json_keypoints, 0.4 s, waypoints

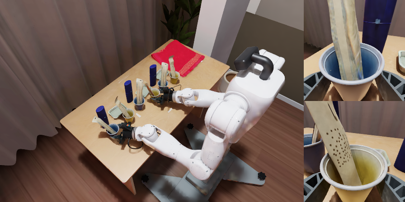R 506 32 46, 89 31 -34, 33 -95 0, 59. L 501 405 39, 85 39 -35, 42 -91 0, 61. Camera -68 697 1082, 41 -47 -78, -75 -66 0
{"right": {"points": [398.8, -4.6, 86.6, 492.8, 69.2, 46.0, 518.5, -5.0, 46.3]}, "left": {"points": [399.2, 358.6, 80.6, 518.2, 368.6, 38.7, 484.5, 442.1, 38.6]}}

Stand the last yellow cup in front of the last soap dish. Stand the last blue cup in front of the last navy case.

{"right": {"points": [397.9, -2.1, 84.7, 493.4, 66.9, 43.8, 515.7, 3.0, 44.0]}, "left": {"points": [400.1, 356.1, 79.5, 516.7, 371.2, 37.8, 488.5, 433.5, 37.6]}}
